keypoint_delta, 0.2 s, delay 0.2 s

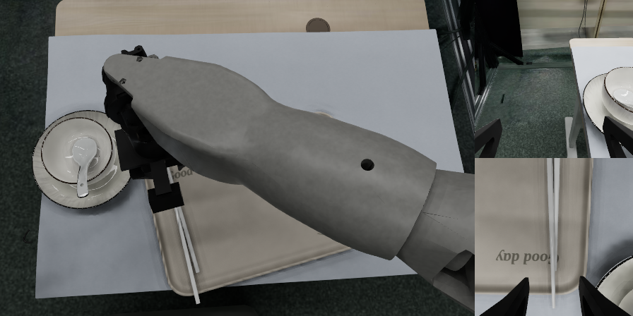R -83 615 115, 6 96 -26, -96 -1 -27, 43. L -374 555 30, -5 36 93, 100 1 5, 89. Camera 701, 6 98 21, 100 -6 0

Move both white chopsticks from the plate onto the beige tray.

done
